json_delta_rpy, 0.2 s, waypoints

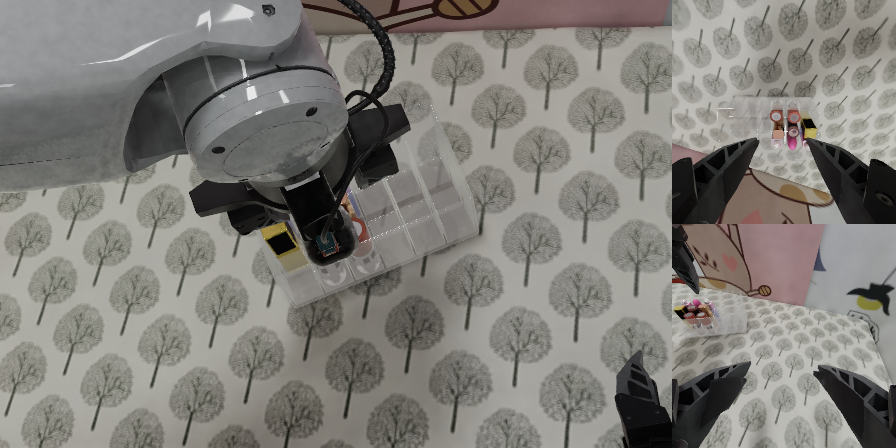R 363 -304 132, 79 20 -58, 27 -96 2, 79. L 471 -33 138, 21 11 -97, -46 89 0, 57. Camera 170 -217 713, 42 26 -87, 14 -97 -21

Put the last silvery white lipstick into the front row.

{"left": {"position": {"x": -4.3, "y": 22.1, "z": 40.8}, "rotation": {"roll": 0.0, "pitch": 0.0, "yaw": -0.1}, "grip": 0.99}}
